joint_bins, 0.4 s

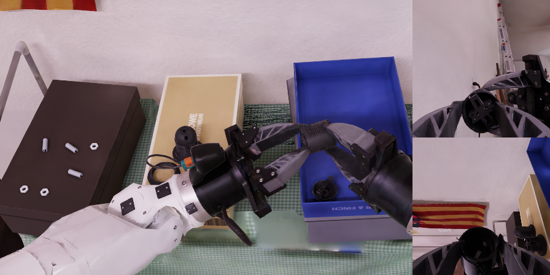R joints -60 -56 65 -112 141 8 -29, 527 -5 274, 70 72 0, 0 -1 -100, 41. L joints -5 -43 30 -85 -111 -42 -43, 524 23 273, 32 -88 34, -94 -34 0, 36. Camera -2 3 957, 61 18 -78, 11 -98 -14

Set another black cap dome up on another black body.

123 133 132 123 131 128 128 155 128 132 129 127 129 129 125 74
